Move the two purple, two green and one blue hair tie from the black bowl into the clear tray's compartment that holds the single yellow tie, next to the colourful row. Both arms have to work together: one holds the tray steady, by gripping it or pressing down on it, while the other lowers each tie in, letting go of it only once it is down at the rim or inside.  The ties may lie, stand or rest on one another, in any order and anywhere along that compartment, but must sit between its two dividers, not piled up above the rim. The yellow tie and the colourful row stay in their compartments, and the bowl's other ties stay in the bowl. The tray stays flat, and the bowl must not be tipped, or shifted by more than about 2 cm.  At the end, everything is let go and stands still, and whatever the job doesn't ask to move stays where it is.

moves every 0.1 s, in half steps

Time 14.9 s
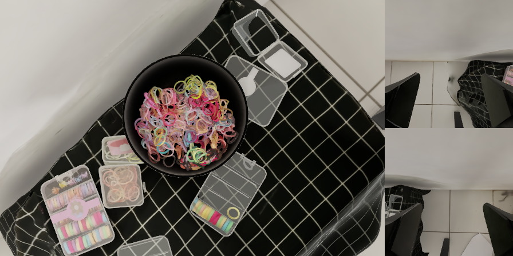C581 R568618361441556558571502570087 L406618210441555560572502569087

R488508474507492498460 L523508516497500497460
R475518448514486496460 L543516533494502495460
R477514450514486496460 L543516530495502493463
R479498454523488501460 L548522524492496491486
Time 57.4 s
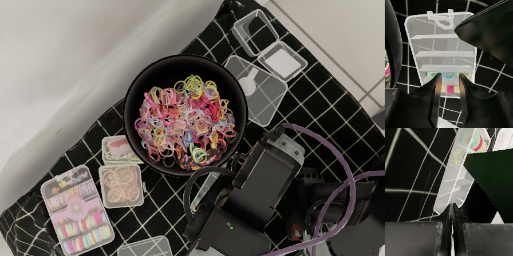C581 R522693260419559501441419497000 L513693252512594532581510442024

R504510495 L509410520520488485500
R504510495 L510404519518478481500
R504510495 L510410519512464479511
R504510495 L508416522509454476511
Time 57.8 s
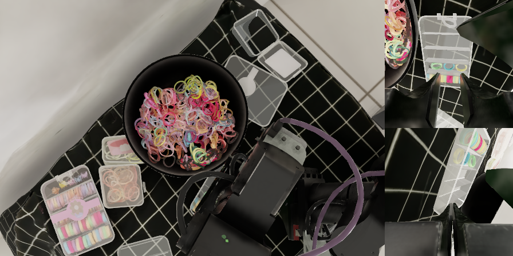C581 R522693260419559501441419497000 L514684253514592537586507449031

R504510495 L504424527505446475507
R504510495 L497430526502442476500
R504510495 L493432528499440476500
R504510495 L492438525498440477500
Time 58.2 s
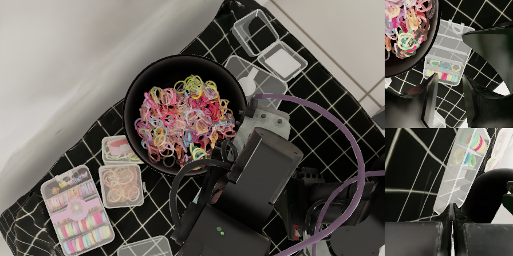C581 R522693260419559501441419497000 L515678256513592538596498472034

R504510495 L492444525497440479500
R504510495 L492454522494440479500
R504510495 L489460522494440479500
R504510495 L488470521492440481500
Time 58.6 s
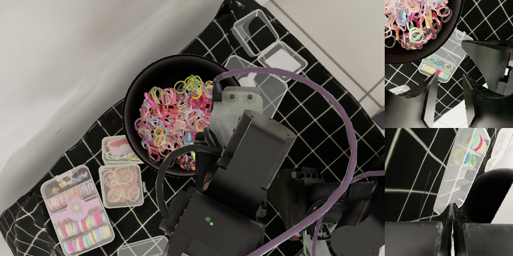C581 R522693260419559501441419497000 L514672259511592539599488499034

R504510495 L487478523488440483500
R504510495 L488480524488440483500
R504510495 L488482527487440484500
R504510495 L487484523487440484500
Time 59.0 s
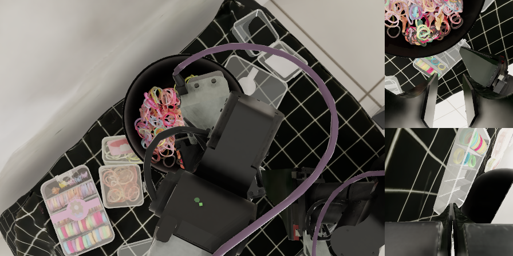C581 R522693260419559501441419497000 L512669262508593536595482526034

R504510495 L485484524489440485500
R504510495 L484486523489440485500
R504510495 L482486524489438485500
R504510495 L482488524489438485500
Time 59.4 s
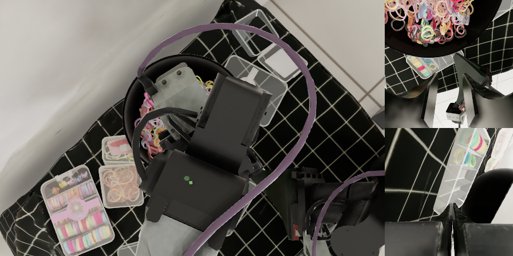C581 R522693260419559501441419497000 L511668266505594532583478551034

R504510495 L481490526487438487500
R504510495 L480492525489438488500
R504510495 L478494526488438490500
R504510495 L475496524488438490500
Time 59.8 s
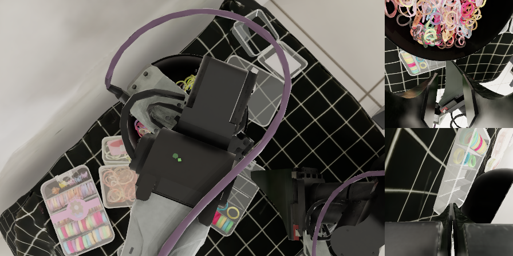C581 R522693260419559501441419497000 L508667270502596528564477573034

R504510495 L474498525486438491500
R504510495 L471502523486438491500
R504510495 L471504523487438494500
R504510495 L471508520487440494500
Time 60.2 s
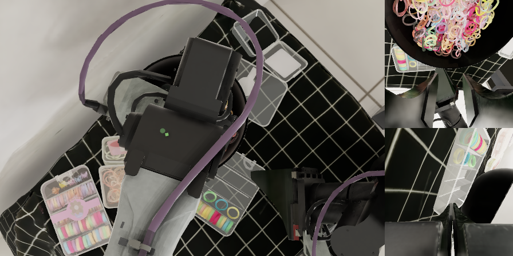C581 R522693260419559501441419497000 L505668274499598522541480589034

R504510495 L469512519485440496500
R504510495 L466516519484438497500
R504510495 L466524516483442499500
R504510495 L467526512484448500500
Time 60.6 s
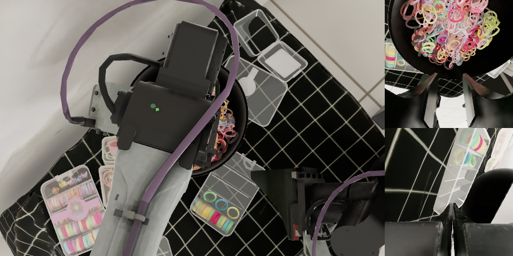C581 R522693260419559501441419497000 L502671277497599515515486598034

R504510495 L469526506483456502500
R504510495 L476516504487468503500
R504510495 L482514503490478502500
R504510495 L484514497492484504500
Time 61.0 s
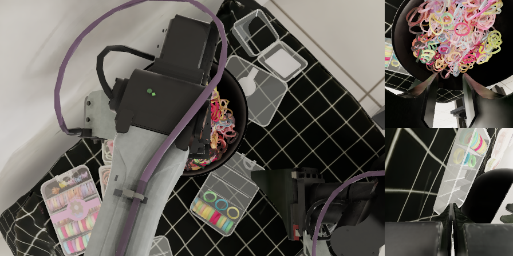C581 R522693260419559501441419497000 L500675278495599509502491600034

R504510495 L484516497492486504500
R504510495 L484518497492488504500
R504510495 L483520499492488504500
R504510495 L483516499492490504500
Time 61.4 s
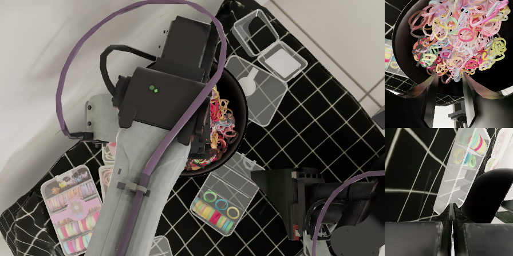C581 R522693260419559501441419497000 L499678277494600506499494600034

R504510495 L484510500495490503500
R504510495 L486504499496492502500
R504510495 L486500499497494503500
R504510495 L487500497497494503500
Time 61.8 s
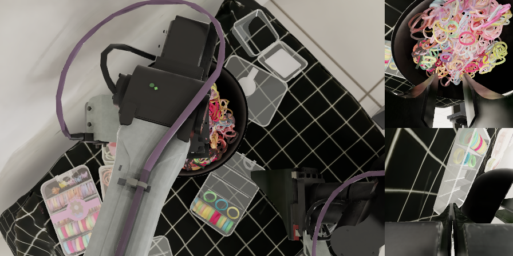C581 R522693260419559501441419497000 L499679278494600505498495600034

R504510495 L487500497497494503500
R504510495 L487500497497494503500
R504510495 L488500498497496503500
R504510495 L491500498
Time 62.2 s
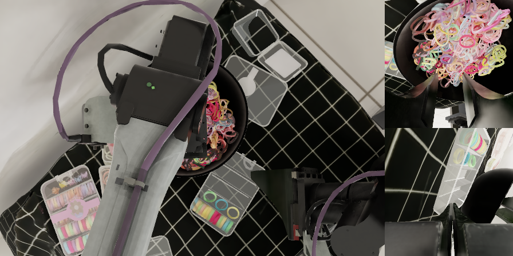C581 R522693260419559501441419497000 L498679277493600504496496600034

R504510495 L496500499
R504510495
R504510495
R504510495
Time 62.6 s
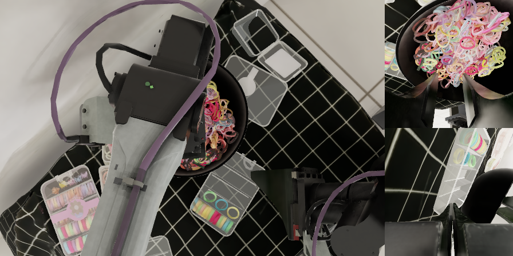C581 R522693260419559501441419497000 L497678277492600504495496600034

R504510495
R504510495
R504510495
R504510495
R504510495
R504510495 L497504500498500499500
R504510495 L493510499
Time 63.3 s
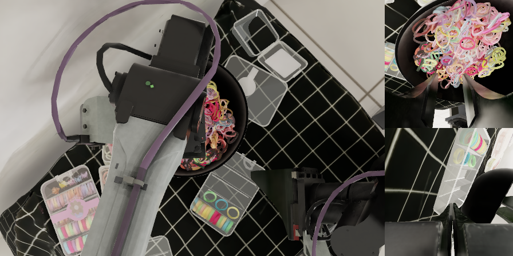C581 R522693260419559501441419497000 L497679277492600503495496600034

R504510495 L490516500494500501500
R504510495 L491522498494500501500
R504510495 L494520498
R504510495 L497516495
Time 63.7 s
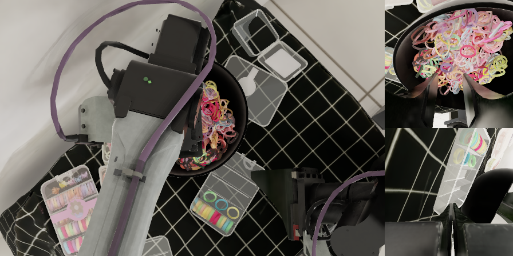C581 R522693260419559501441419497000 L496681277492600501494498600034

R504510495 L497514495496502499500
R504510495 L497516495
R504510495 L497520495494502501500
R504510495 L498520493
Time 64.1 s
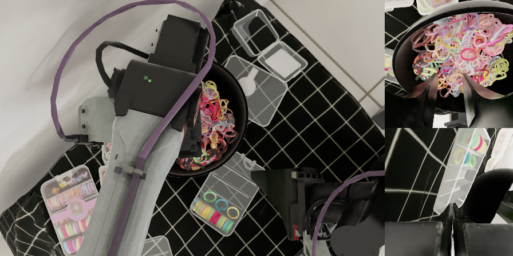C581 R522693260419559501441419497000 L496683277491600500494499600034

R504510495 L499516494
R504510495 L499512494
R504510495 L499512494497502500500
R504510495 L499512494
R504510495 L499512494
R504510495 L499510494
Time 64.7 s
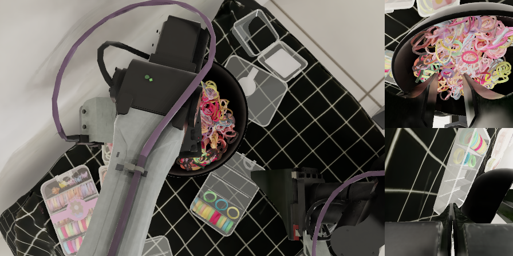C581 R522693260419559501441419497000 L496684277491600499494500600034

R504510495 L499510494
R504510495 L498510496
R504510495 L498508496
R504510495 L501506498
R504510495
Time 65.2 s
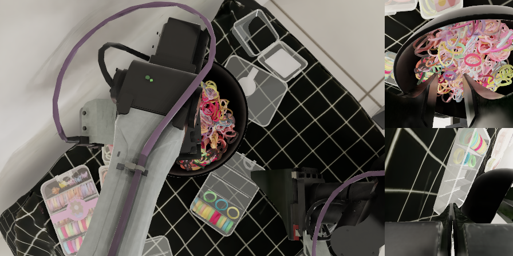C581 R522693260419559501441419497000 L496685276491600498495502600034

R504510495
R504510495
R504510495
R504510495 L500500503500500500476
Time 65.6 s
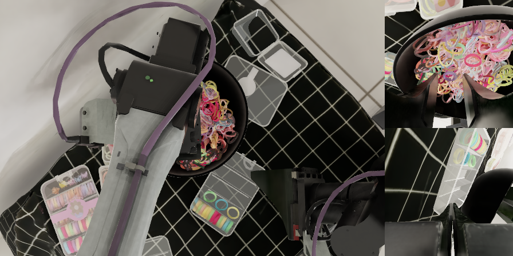C581 R522693260419559501441419497000 L496685276491600498495501600030

R504510495 L500500503500500500476
R504510495 L502500501500500500485
R504510495 L500498503501500498493
R504510495 L500498503500500500493
R504510495 L500498503500500500493
R504510495 L502482504504500498490
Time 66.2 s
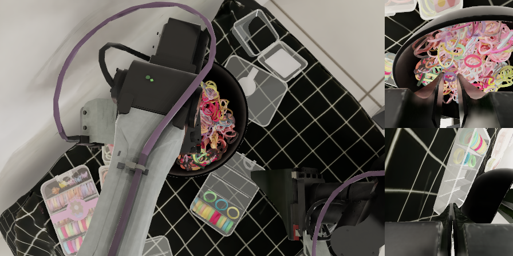C581 R522693260419559501441419497000 L496685276491600498495502600019

R504510495 L502468507508500496490
R504510495 L502452510511500496490
R504510495 L504436511517500496490
R504510495 L511422506521512494490
R504510495 L519410502526526493490
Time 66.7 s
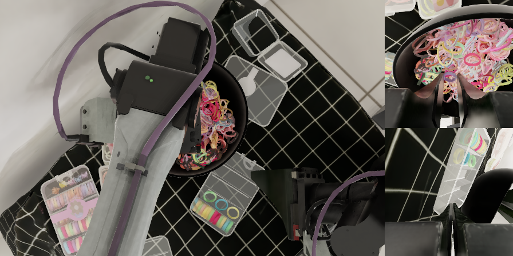C581 R522693260419559501441419497000 L496684277491600500497500600019

R504510495 L527408496528540494490
R504510495 L532416490528550494490
R504510495 L536432485525556498490
R504510495 L541442482524560499490
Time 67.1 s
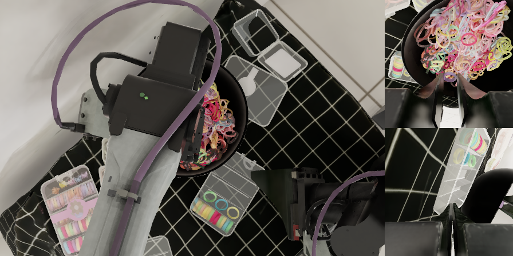C581 R522693260419559501441419497000 L498677275493599508518493598019

R504510495 L542444483524560499490
R504510495 L541442485527560499490
R504510495 L536442485527560499490
R504510495 L536442485528562500490
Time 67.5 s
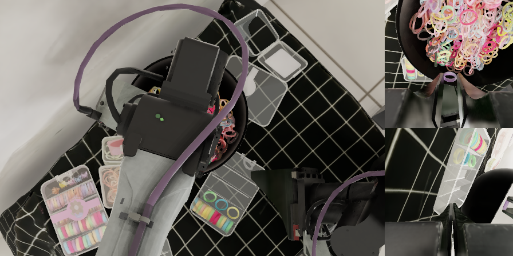C581 R522693260419559501441419497000 L502676271495599514544489589019

R504510495 L536444488528562500490
R504510495 L537446486528562500490
R504510495 L534448487528560500490
R504510495 L534450487530560501490
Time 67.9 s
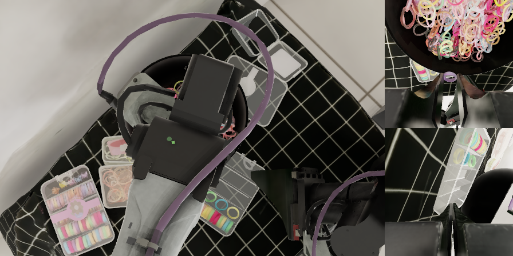C581 R522693260419559501441419497000 L504675267498598520568486572019

R504510495 L533450488530560501490
R504510495 L533450488529562503490
R504510495 L532452490530562504490
R504510495 L529454490530560504490
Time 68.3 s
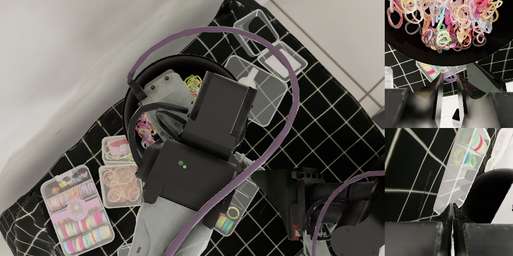C581 R522693260419559501441419497000 L507675264501597526586486550019

R504510495 L529456490530560504490
R504510495 L529456493530560504490
R504510495 L528458494530560504490
R504510495 L528460494532560505490
